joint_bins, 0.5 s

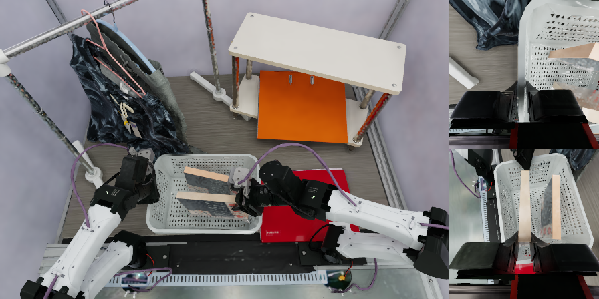R joints 62 58 41 -16 -15 -8, 115 -10 163, 16 83 -53, 98 -21 -3, 22. L joints -18 44 34 -46 -5 -18, 181 249 94, 55 -10 -83, -1 -99 11, 16. Camera -175 4 961, 51 2 -86, -2 -100 -3

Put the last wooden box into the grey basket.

128 133 107 144 129 128 0 128 128 128 128 128 128 0
